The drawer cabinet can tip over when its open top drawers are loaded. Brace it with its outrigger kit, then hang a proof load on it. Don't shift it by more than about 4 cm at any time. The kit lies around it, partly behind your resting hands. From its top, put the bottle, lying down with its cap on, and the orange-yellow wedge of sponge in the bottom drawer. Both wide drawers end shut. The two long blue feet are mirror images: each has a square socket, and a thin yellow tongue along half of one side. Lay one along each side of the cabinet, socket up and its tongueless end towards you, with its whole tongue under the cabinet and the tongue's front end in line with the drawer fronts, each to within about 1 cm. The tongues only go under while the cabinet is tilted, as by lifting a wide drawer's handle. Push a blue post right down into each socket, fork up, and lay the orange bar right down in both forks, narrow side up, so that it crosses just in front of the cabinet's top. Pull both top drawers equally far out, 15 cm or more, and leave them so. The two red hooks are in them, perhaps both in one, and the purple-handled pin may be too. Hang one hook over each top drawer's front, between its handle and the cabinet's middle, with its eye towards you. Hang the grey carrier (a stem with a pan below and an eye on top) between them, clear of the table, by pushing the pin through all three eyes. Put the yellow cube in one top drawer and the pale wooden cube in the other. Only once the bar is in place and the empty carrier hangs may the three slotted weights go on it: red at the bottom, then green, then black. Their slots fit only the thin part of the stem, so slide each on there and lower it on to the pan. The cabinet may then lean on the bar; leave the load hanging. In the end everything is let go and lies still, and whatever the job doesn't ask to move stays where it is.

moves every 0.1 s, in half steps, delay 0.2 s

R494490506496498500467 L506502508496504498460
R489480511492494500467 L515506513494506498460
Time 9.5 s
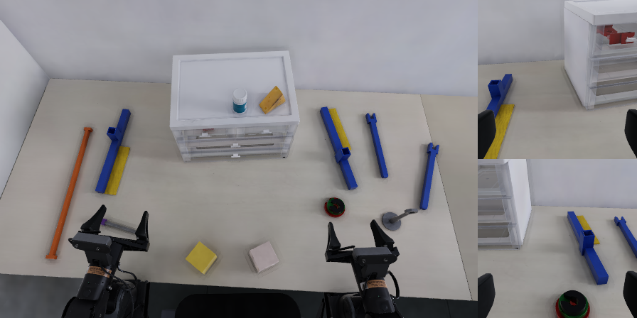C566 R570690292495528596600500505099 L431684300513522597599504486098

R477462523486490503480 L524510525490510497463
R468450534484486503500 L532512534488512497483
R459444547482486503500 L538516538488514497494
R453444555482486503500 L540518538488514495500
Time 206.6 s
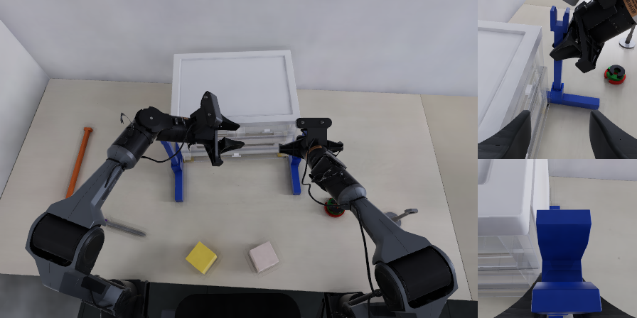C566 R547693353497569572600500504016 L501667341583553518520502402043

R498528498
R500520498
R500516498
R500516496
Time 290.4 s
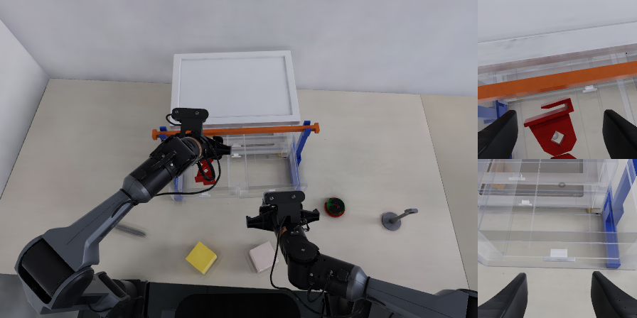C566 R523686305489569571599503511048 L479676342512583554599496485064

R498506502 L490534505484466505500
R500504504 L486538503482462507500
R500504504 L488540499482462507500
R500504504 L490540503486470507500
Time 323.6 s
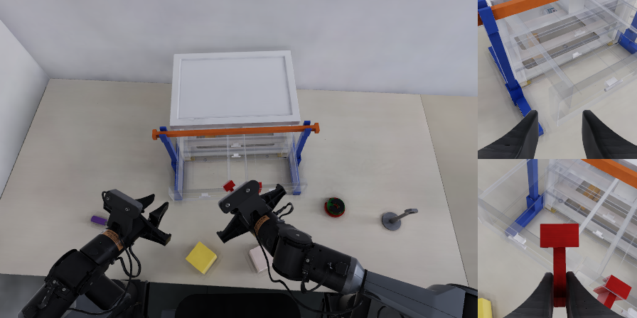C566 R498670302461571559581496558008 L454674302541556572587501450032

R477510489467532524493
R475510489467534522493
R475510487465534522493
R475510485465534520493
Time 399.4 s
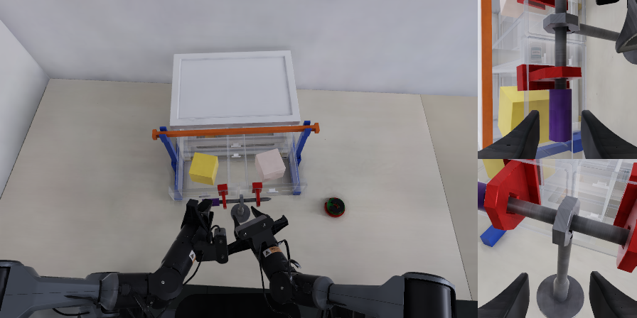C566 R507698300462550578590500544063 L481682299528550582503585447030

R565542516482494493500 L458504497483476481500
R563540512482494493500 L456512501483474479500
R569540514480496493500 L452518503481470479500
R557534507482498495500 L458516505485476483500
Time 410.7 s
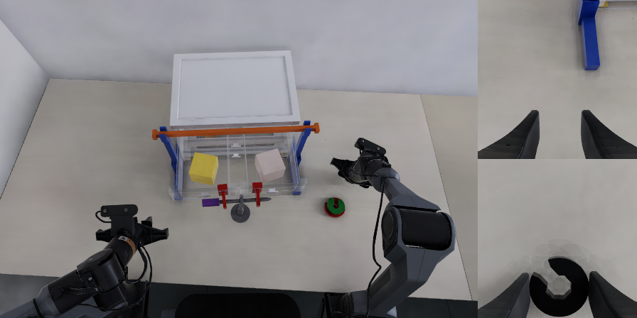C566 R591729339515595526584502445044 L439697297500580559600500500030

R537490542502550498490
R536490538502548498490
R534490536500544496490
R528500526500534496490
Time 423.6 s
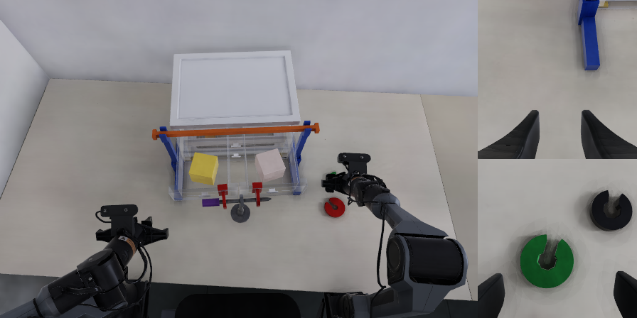C566 R582724330506586550600495496084 L439697297500580559600500500030

R506492468538476500500
R504492466534472504500
R500494462529470508500
R493498458525468511500
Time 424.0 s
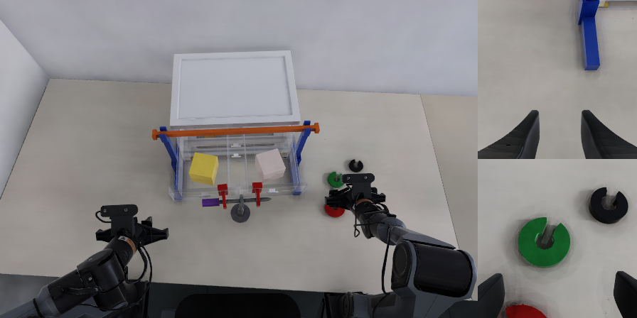C566 R584725324500575566599493507084 L439697297500580559600500500030

R491502452521466513500
R489500449521466513500
R487500451519468511500
R485502455517470509500
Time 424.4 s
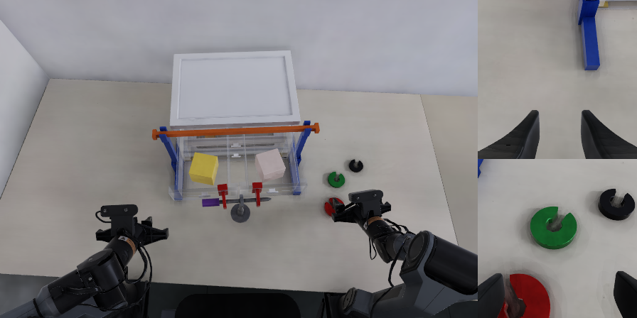C566 R584726317483565574597499523084 L439697297500580559600500500030

R488502463512476507500
R490502473508482506500
R491502477506486504500
R493502480506488504500
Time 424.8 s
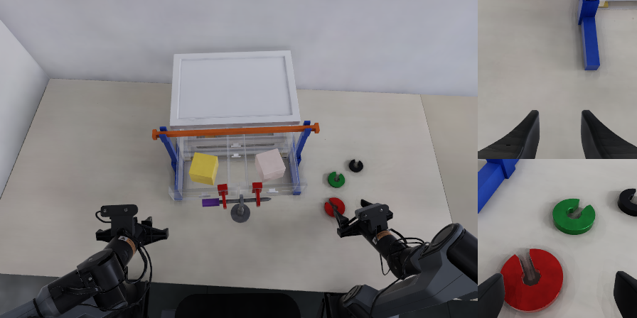C566 R583726311470559575593502536084 L439697297500580559600500500030

R495504480506490502500
R495504482506490502500
R495502486506492502500
R497502488506492502500
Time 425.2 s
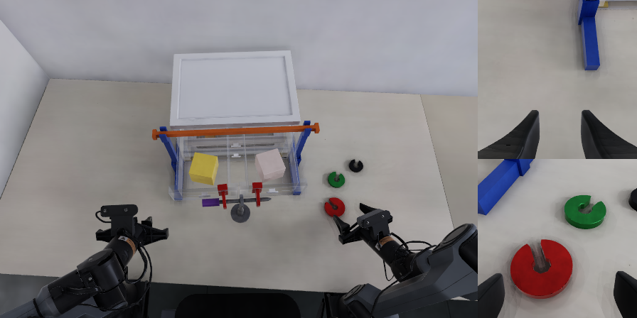C566 R582727308465556575591502540084 L439697297500580559600500500030

R497500488506494502500
R500500492504496500500
hold
hold
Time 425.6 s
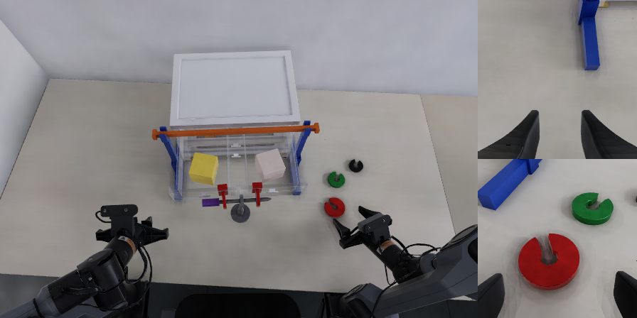C566 R582728306462554575590503543084 L439697297500580559600500500031

hold
R498502504504492500500
R496504506504486500500
R493508510506476500500
R487510515508470500500
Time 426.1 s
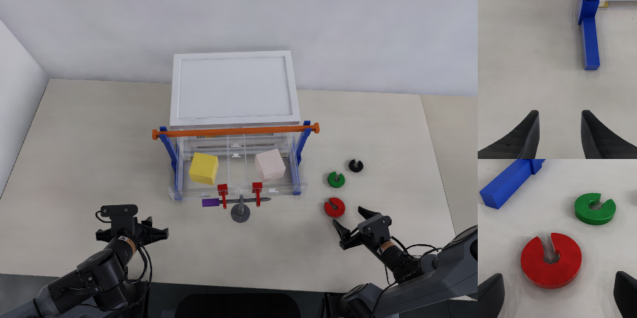C566 R581728306460553575589503546084 L439697297500580559600500500031

R483512517508468502500
R479514519506466504500
R473518524504474504500
R472520528502482502500
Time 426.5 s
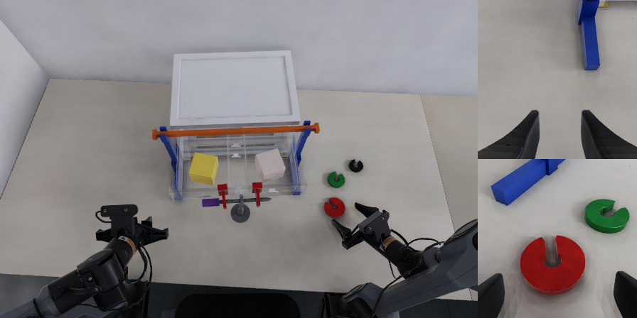C566 R580730309448550569580500560084 L439697297500580559600500500031

R470518528502492502500
R476518530
R486514527
R491510521
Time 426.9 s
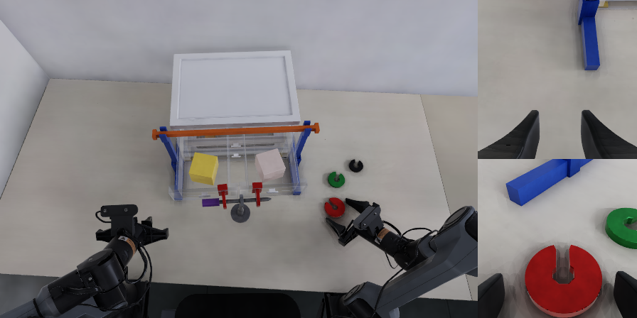C566 R575734313441548565574501567084 L439697297500580559600500500031

R497504514
R500502508
R500502506
R502502506
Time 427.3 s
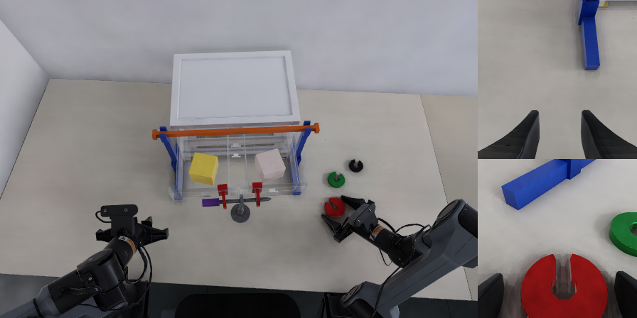C566 R574734315442548566575500566084 L439697297500580559600500500031

R502502506500502500460
R502502504500502500460
R500502504498502500460
R502504504498502498460
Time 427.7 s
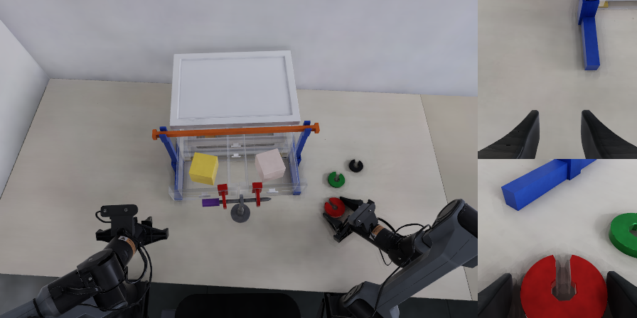C566 R574734315441548566575500566062 L439697297500580559600500500031

R502504504498502498460
R502504504498502498460
R502504504
R502504504
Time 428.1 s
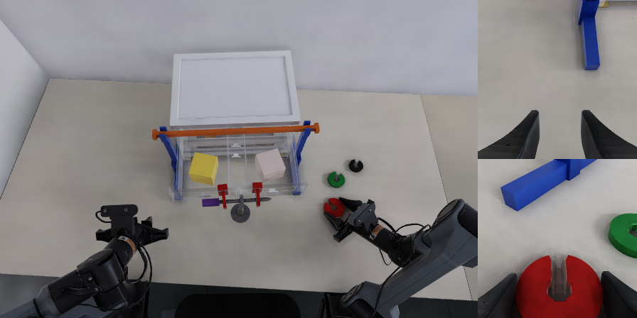C566 R574734315442547566575500566062 L439697297500580559600500500031

R502504504
R502504504
R502482502
R502462500
R476450505498504498490
R442446508500508500490
R442460504
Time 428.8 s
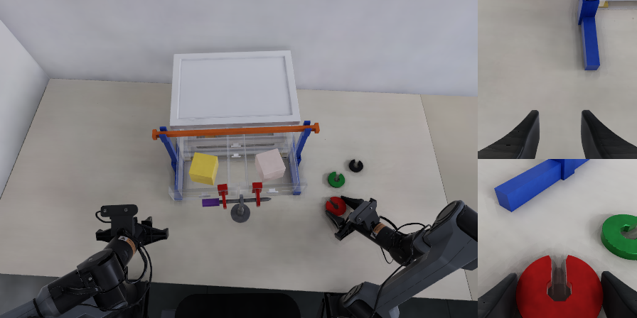C566 R575731316444550566576499565062 L439697297500580559600500500031

R440468504502510500490
R436470506502514498490
R428468502502516496490
R426470499504516496490
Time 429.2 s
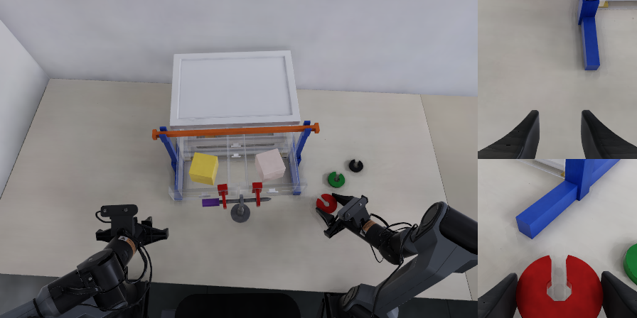C566 R563727317447552567578500563062 L439697297500580559600500500031

R436470498506516496490
R442470498508514498490
R448468495508514498490
R450468495508514500490
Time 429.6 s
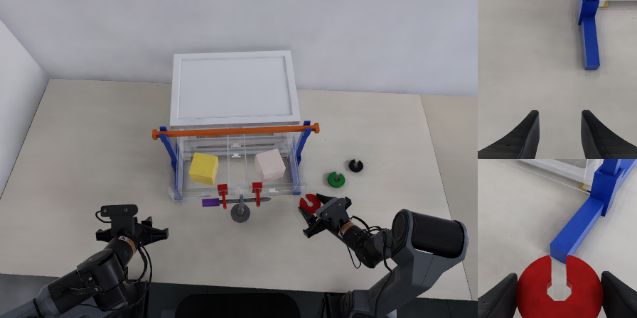C566 R551724315453555569582498557062 L439697297500580559600500500031

R453468493508514502490
R455468491508514504490
R457468491508514504490
R457468489508514506490
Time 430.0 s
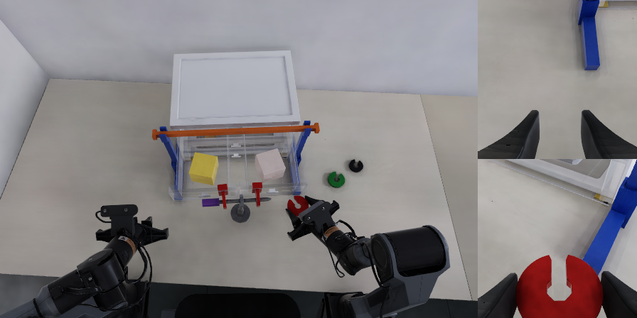C566 R541721313457554572584495554062 L439697297500580559600500500031

R459468488508514506490
R459466488508512506490
R459464486510512505490
R455460489510512507490
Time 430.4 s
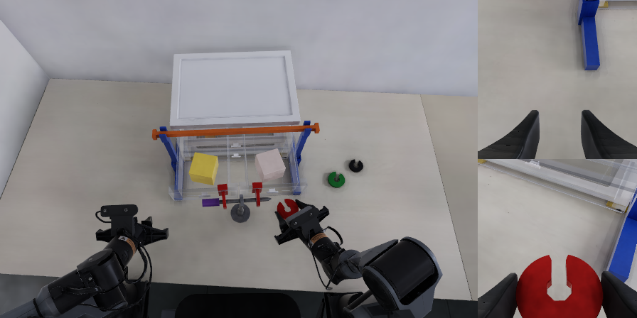C566 R534719309461553575587495548062 L439697297500580559600500500031

R453458487510512507490
R453458485508512507490
R451458481506512508490
R451458477506512508490
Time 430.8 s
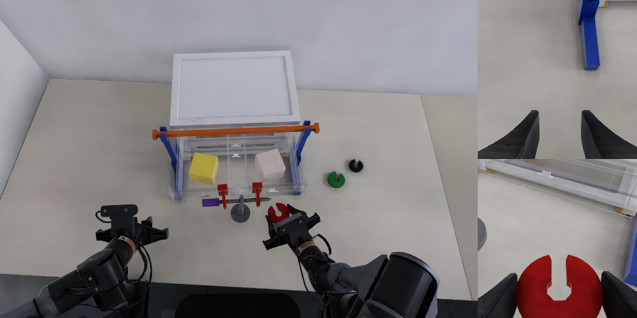C566 R526715305464551578590494544062 L439697297500580559600500500031

R448458471504512508490
R446458467502514508490
R446456469502514508490
R452458473504512506490
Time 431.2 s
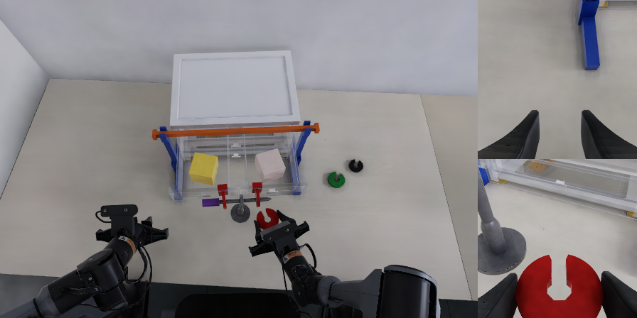C566 R518711299468550580592497539062 L439697297500580559600500500031

R461460480504510504490
R473466490506508502490
R478472497506508502490
R480474503506508502490
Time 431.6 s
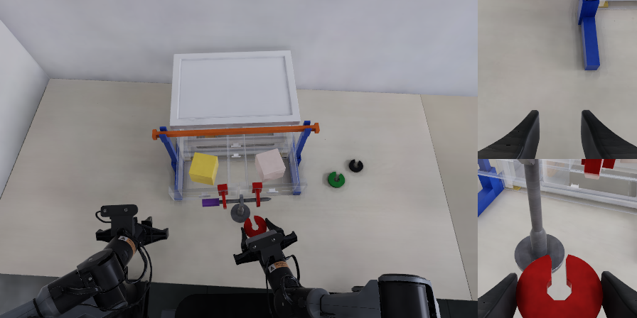C566 R510707294471551581594500534062 L439697297500580559600500500031

R480474505506506502490
R480476505506504502490
R484478507506504500490
R489482513506502500490
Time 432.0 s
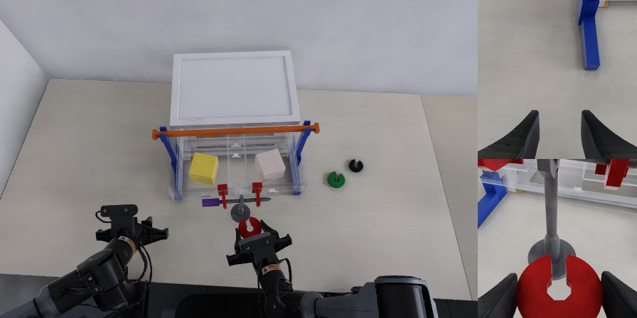C566 R507705293473551582595500531062 L439697297500580559600500500031

R491484519506502500490
R493484522506502500490
R493484518506500502490
R495486514
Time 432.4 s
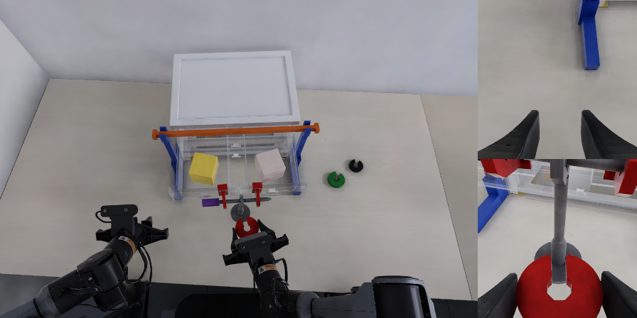C566 R506705294474551582595500530062 L439697297500580559600500500031

R493488510
R495488510
R494488508
R494488508
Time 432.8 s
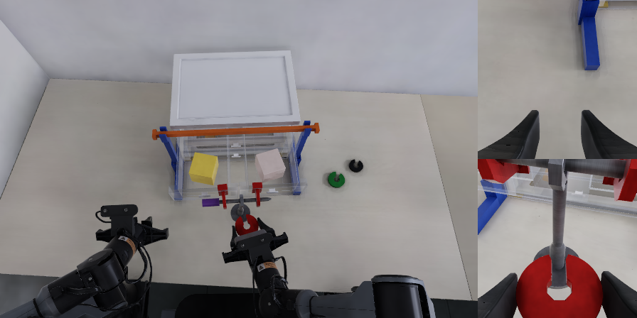C566 R505704295474551582595500530062 L439697297500580559600500500031

R496488508
R496488508
R494488508
R494488508
R494486508
R494486508
R494486508
R496488508
R494486508
R496488508
R496488508
R496488508
R496488506
R496490506
R496488506
R496488506
R496488506
R496488506
R496488506
R496490506
R498490506
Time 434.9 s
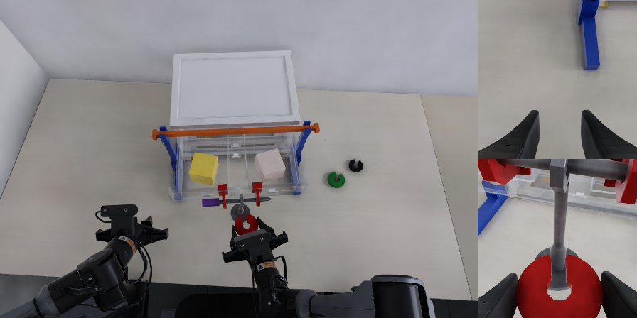C566 R505704295473550582595499531062 L439697297500580559600500500031

R500492504
R500494504
R500494504
R501494510
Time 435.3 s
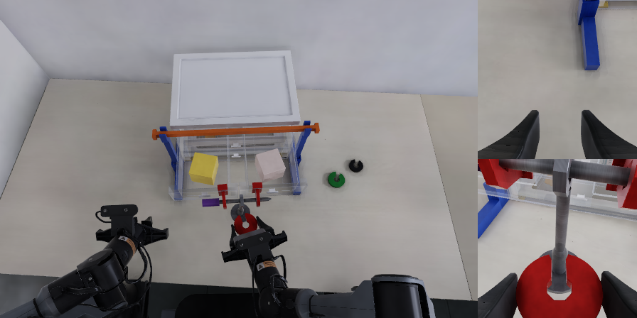C566 R505704296473550583595499531062 L439697297500580559600500500031

R499494514504502502490
R499496518
R497496514
R497500514
R495500514502500502490
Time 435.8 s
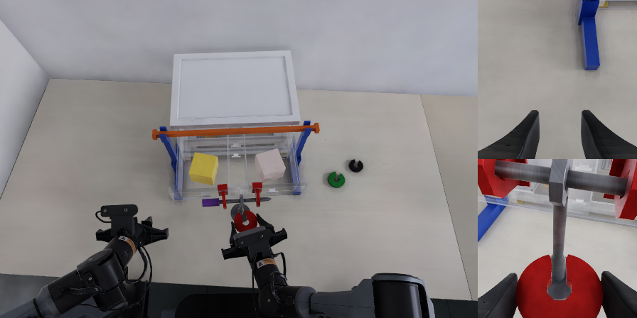C566 R505703298473548584595499531062 L439697297500580559600500500031

R493502516
R493502512
R493504512
R493504512
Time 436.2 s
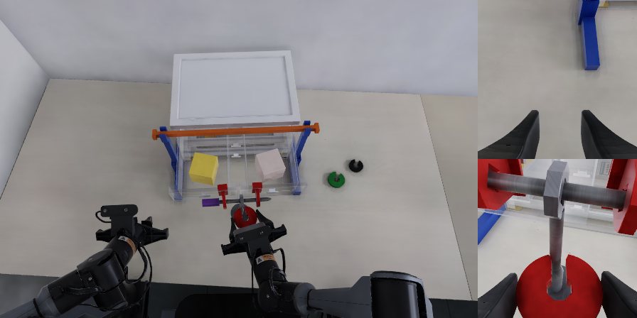C566 R504703301473547584595499531062 L439697297500580559600500500031

R491504517
R493502512
R493502512
R493502512
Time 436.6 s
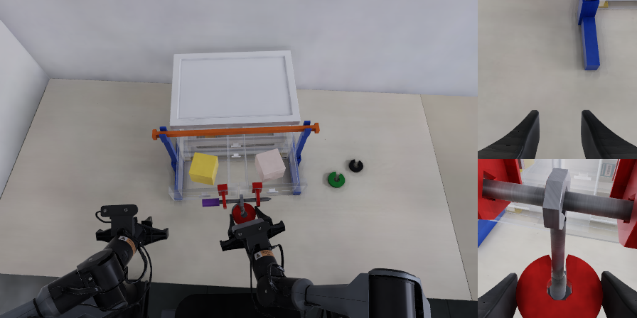C566 R504703303473547584595500531062 L439697297500580559600500500031

R491504515
R493504512
R493504512
R493502514
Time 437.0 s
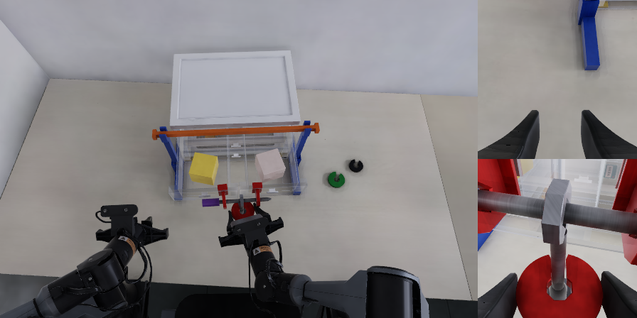C566 R503703305473547584595500530062 L439697297500580559600500500031

R491502517
R493502512
R494508504
R498514496
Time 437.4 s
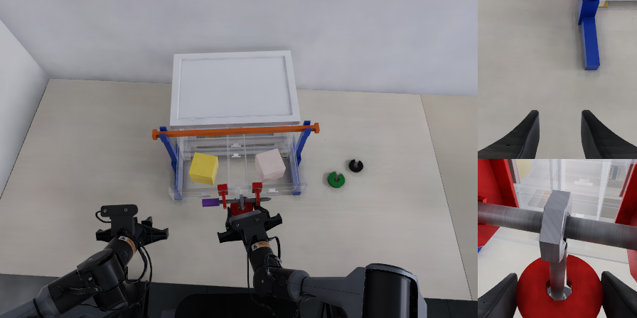C566 R502703308473547584595501530062 L439697297500580559600500500031

R500518494
R500516494
R502518494
R504520496
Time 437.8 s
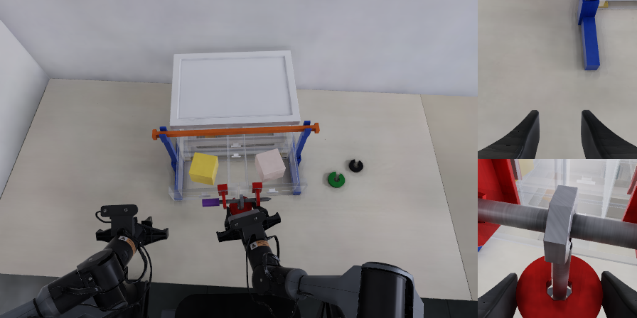C566 R501704308473547584595500531062 L439697297500580559600500500031

R504522496
R504516496
R504516496
R504518496
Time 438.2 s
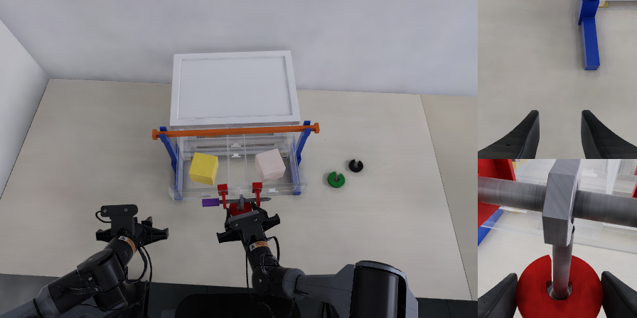C566 R501707307473548584595500530062 L439697297500580559600500500031

R504520496
R504516496
R504516496
R504516496
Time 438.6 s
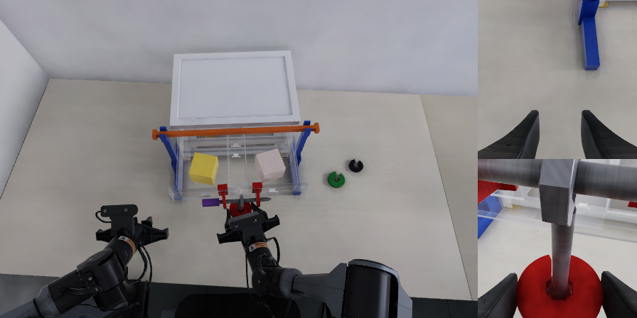C566 R501709307473548584595500530062 L439697297501580559600500500031

R504520496
R504516496
R504516496
R504516496
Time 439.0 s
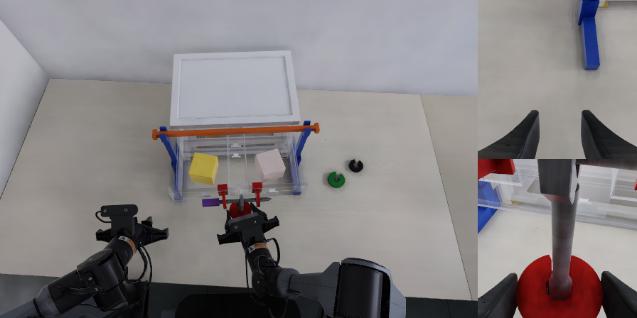C566 R501712307473548584595500530062 L439697297500580559600500500031

R504512496
R504506496
R506502496
R506502498
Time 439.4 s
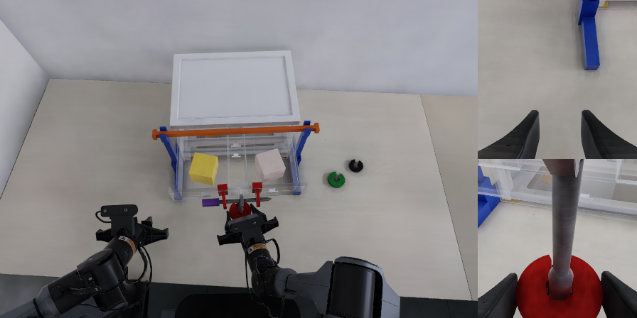C566 R501714307473548584595501530062 L439697297501581559600500500031

R506502498
R506502498
R506502498
R506502498
R506502498
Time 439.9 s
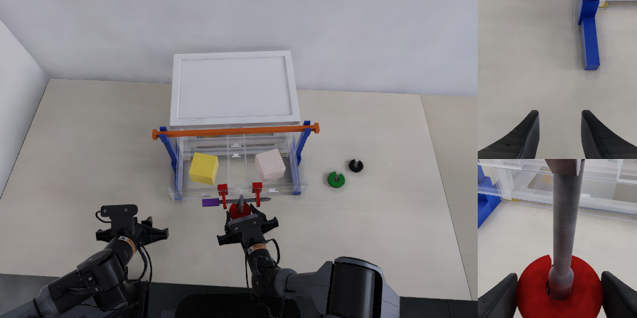C566 R501714307473548584595500531062 L439697297501581559600500500031

R506502498
R506502498
R504502498
R504502498
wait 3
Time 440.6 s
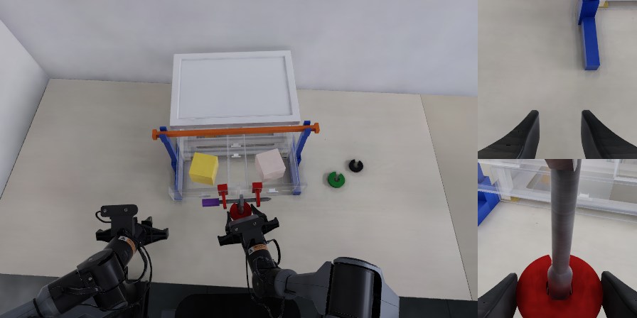C566 R502714307473547584595500530062 L439697297501581559600500500031

hold
R500500498500500500517
R500500500500500500517
R500500500500500500515
hold
R498506496
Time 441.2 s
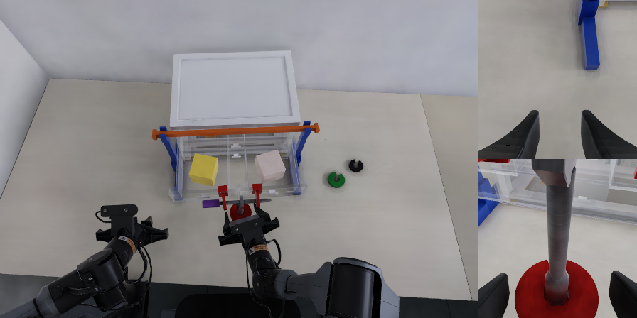C566 R502713307473546585595499530077 L439697297501581559600500500031

R500506496
R500506496
R498506496
R500506496
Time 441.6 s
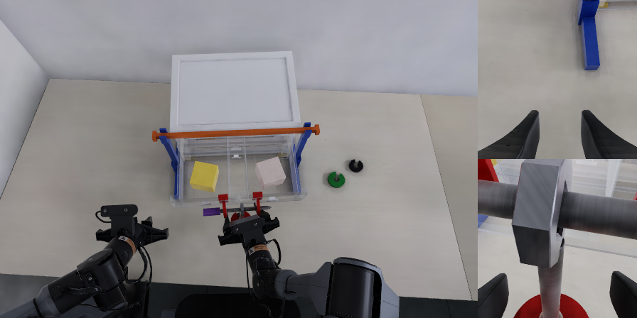C566 R502713307473546585595499530077 L439697297501581559600500500031

R505494476
R511484455
R535482442
R558486440494504500500
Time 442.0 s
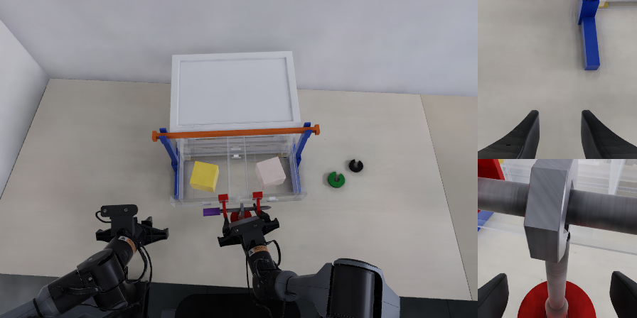C566 R501712304472546584595500532077 L439697297501581559600500500031

R561492452494504500500
R573500478496512500500
R582506501498518502500
R591510512498522502500
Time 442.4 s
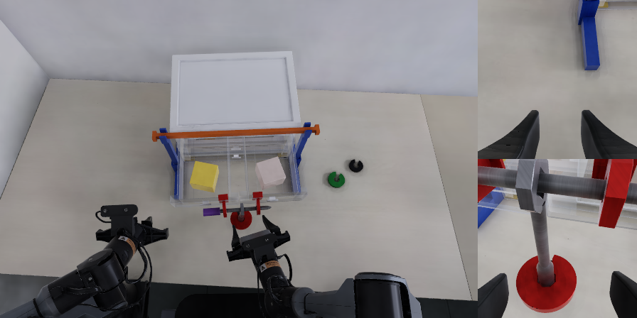C566 R510709296472546584595501531077 L439697297501581559600500500031

R592516524498526502500
R590520535496528500500
R589522541496530500500
R560518528498520498500
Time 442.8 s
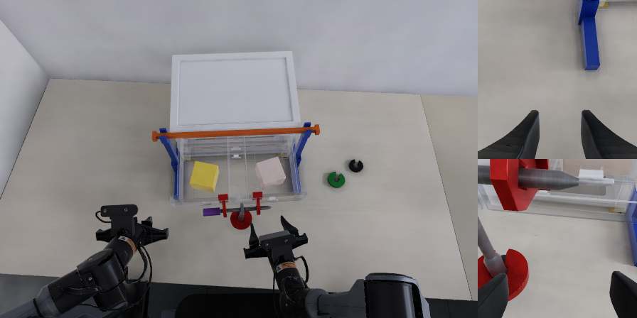C566 R523710299483546587598501519077 L439697297501581559600500500031

R560522526498520498500
R568528528496524496500
R582532533496528496500
R561526522496520496500
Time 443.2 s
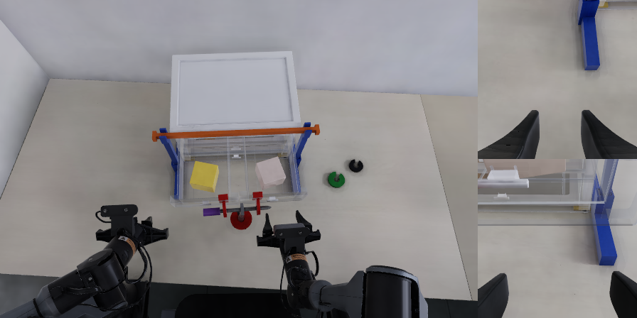C566 R533713304494546589600501507077 L439697297501581559600500500031

R563524518496520496500
R571526520496524496500
R588532523496530498500
R567526514496522498500
